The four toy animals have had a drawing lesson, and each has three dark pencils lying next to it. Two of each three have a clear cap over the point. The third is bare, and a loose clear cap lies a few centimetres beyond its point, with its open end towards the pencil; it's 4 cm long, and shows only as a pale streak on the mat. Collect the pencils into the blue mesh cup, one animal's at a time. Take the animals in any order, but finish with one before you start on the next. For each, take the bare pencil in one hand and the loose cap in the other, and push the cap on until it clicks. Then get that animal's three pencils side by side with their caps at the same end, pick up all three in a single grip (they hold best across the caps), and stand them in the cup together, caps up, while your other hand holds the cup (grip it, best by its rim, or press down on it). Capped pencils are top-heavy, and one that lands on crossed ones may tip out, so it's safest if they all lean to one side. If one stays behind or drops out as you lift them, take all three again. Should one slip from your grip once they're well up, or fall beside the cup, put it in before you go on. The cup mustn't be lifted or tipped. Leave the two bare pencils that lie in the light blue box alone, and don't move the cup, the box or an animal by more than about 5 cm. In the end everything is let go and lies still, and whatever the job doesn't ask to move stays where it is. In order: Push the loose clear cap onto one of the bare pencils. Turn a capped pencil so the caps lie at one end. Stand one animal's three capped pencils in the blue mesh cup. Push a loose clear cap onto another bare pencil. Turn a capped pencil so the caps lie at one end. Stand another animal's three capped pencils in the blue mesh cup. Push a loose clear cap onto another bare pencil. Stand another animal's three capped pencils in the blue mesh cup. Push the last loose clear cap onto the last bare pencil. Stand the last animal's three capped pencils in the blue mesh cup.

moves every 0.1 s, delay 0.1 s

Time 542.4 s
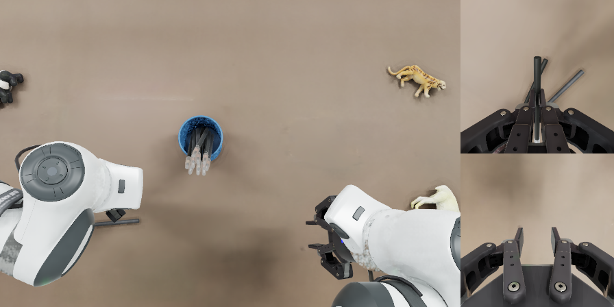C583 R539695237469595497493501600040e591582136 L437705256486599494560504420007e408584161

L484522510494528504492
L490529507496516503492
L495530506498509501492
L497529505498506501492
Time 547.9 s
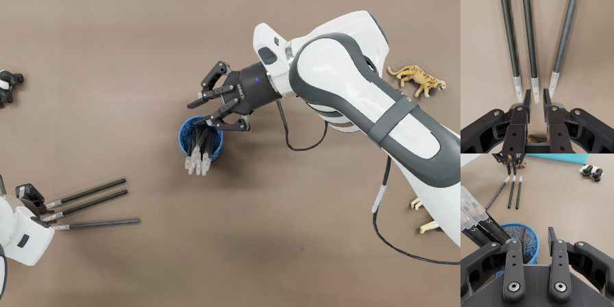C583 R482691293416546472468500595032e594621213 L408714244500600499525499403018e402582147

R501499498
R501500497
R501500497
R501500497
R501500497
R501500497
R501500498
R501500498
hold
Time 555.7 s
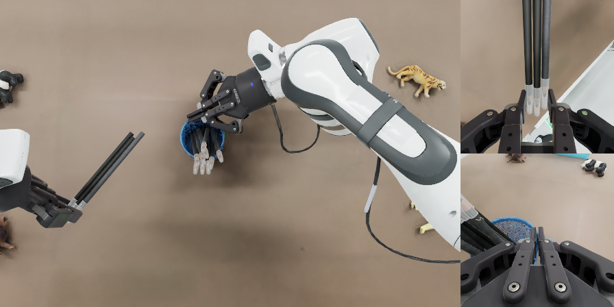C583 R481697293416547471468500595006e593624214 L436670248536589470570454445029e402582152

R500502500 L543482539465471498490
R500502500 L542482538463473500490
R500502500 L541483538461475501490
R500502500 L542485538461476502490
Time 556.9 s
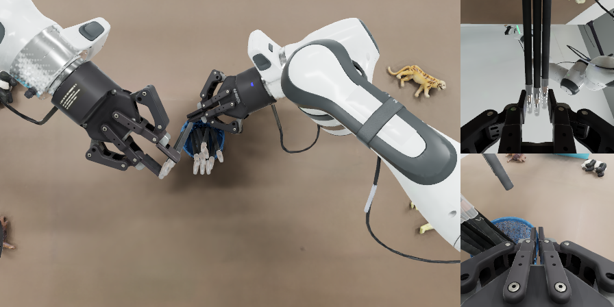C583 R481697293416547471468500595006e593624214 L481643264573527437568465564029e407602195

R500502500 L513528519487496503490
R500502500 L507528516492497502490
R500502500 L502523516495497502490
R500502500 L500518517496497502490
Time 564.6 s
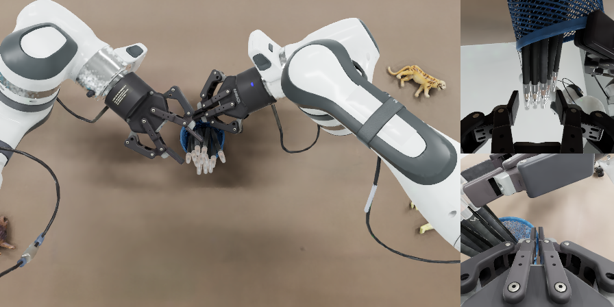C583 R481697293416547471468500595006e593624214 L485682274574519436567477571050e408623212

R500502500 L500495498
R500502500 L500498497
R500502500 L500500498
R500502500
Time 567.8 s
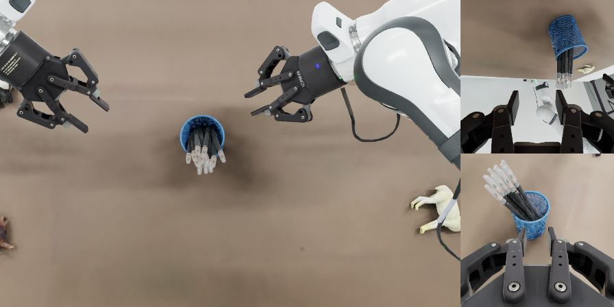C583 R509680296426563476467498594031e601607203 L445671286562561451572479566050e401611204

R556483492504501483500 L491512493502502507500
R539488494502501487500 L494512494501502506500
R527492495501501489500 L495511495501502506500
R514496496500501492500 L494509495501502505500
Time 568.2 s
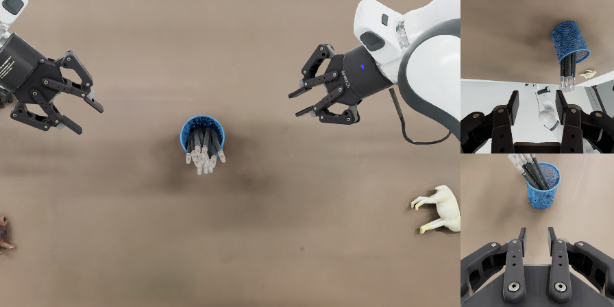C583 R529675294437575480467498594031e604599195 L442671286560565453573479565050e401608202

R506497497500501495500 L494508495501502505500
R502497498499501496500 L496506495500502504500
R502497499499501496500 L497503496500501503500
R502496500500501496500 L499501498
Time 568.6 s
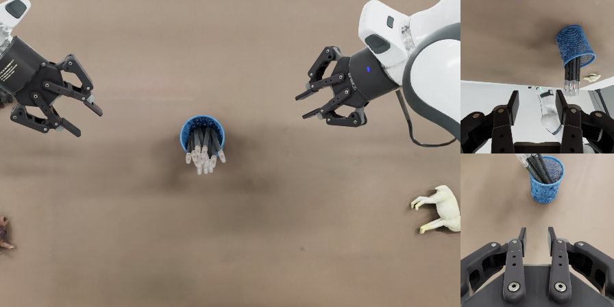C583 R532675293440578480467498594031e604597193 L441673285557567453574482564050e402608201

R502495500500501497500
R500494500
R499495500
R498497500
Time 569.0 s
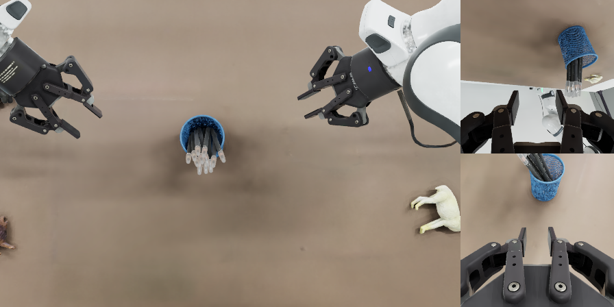C583 R533674293442579481468499595031e604597193 L441673284556568453575483564050e402607201

R498499501
R498500501
R498501502
R498501502
R498501502
R499501502
R499501502
R499501502
R499501502
R499501502
R499501502
R499501502
hold
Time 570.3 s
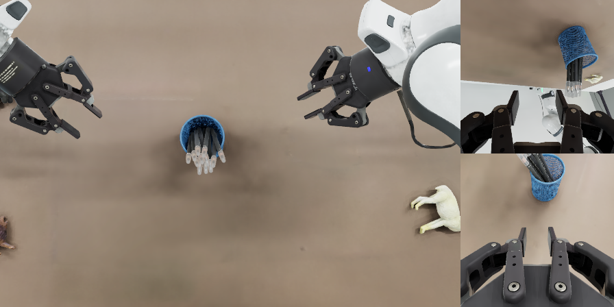C583 R532674293442579481468499595031e604597192 L441673284556568453575483564050e402607201

hold
hold
hold
hold
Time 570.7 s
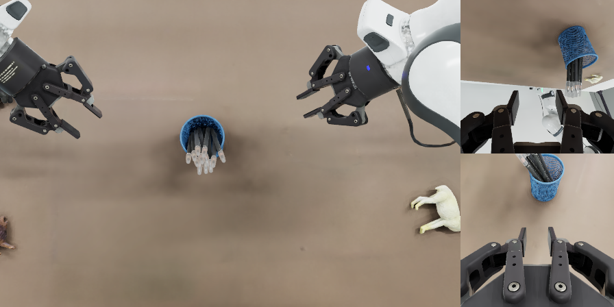C583 R532674293442579481468500595031e604597193 L441673284556568453575483564050e402607201

hold
hold
hold
hold
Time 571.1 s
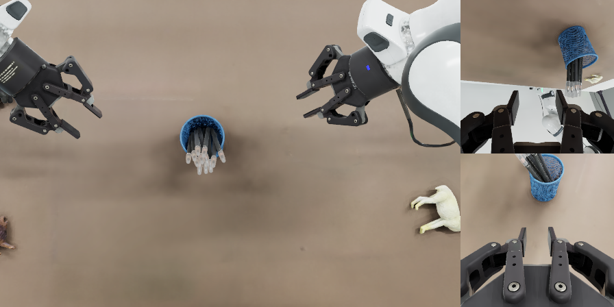C583 R532674294442579481468499595031e604597193 L441673284556568453575483564050e402607201

hold
hold
hold
hold
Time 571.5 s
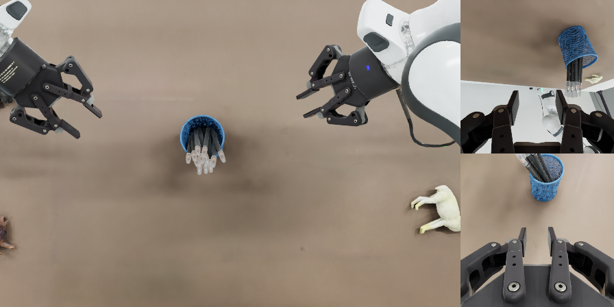C583 R532674294442579481468499595031e604597193 L441673284556568453575483564050e402607201

hold
hold
hold
hold
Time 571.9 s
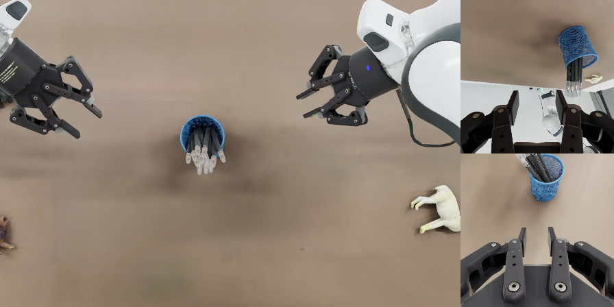C583 R532674293442579481468499595031e604597193 L441673284556568453575483564050e402607201

done
